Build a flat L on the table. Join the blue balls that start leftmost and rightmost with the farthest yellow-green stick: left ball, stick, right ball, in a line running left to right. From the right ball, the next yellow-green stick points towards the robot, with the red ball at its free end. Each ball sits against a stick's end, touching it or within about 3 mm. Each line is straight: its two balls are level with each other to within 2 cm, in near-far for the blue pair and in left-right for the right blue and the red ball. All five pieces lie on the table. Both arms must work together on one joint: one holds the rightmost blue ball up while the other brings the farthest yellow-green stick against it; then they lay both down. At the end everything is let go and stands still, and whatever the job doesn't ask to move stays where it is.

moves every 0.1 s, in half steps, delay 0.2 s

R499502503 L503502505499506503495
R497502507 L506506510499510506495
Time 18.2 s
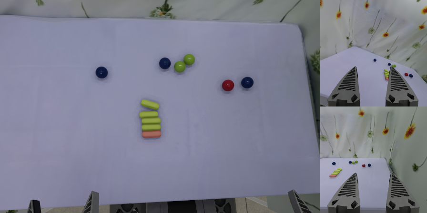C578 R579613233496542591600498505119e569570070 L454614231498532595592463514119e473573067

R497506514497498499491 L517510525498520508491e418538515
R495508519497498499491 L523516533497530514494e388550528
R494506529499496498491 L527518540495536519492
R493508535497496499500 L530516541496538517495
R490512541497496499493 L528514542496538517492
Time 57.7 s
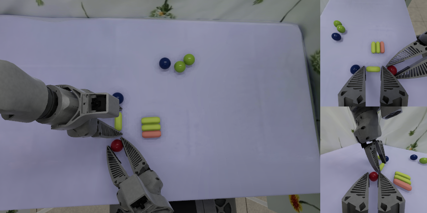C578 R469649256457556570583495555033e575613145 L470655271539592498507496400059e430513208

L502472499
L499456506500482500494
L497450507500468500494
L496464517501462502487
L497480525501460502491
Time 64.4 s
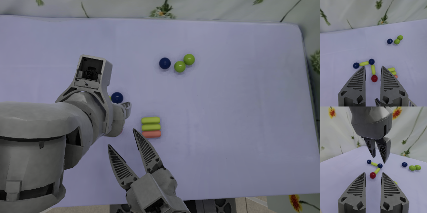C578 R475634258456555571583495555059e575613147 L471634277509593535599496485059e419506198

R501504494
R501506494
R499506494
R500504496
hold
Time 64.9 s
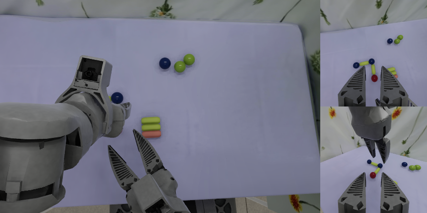C578 R475634257456556571583495555059e575613147 L471634277509593535599496485059e419506198

hold
hold
hold
hold
hold
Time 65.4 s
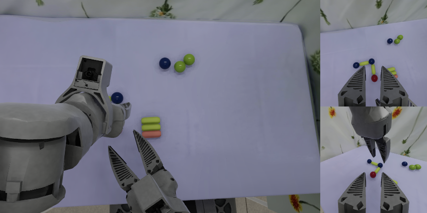C578 R475634257456556570583495555059e575613147 L471634277509593535599496485059e419506198

hold
hold
hold
hold
hold
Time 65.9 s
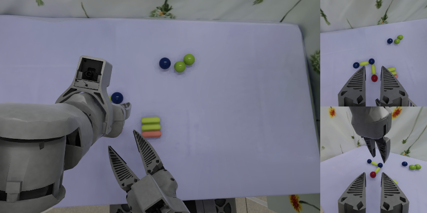C578 R475634257456556570583495555059e575613147 L471634277509593535599496485059e419506198

hold
hold
hold
hold
hold
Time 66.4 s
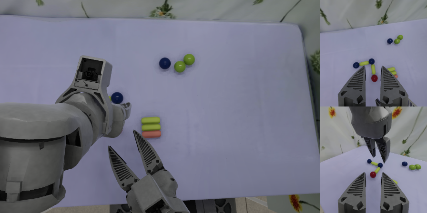C578 R475634257456556570583496555059e575613147 L471634277509593535599496485059e419506198

done
